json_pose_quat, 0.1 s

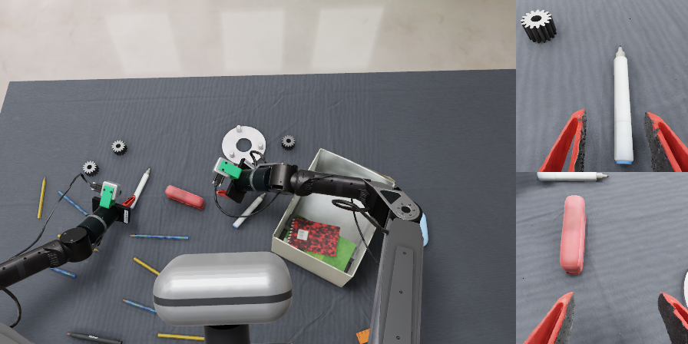R 514 25 117, 33 65 -68, 91 -41 6, 59. L 514 316 54, 76 -30 -57, -36 -93 0, 39. Camera 27 -46 1208, 43 -2 -90, -5 -100 0
{"right": {"position": [0.514, 0.025, 0.117], "rotation": [0.195, -0.763, -0.509, -0.347], "gripper": 0.059}, "left": {"position": [0.514, 0.316, 0.054], "rotation": [0.085, 0.872, -0.164, 0.453], "gripper": 0.039}}

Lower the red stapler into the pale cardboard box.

{"right": {"position": [0.514, 0.104, 0.098], "rotation": [0.217, -0.759, -0.504, -0.352], "gripper": 0.058}, "left": {"rotation": [0.085, 0.872, -0.164, 0.454]}}
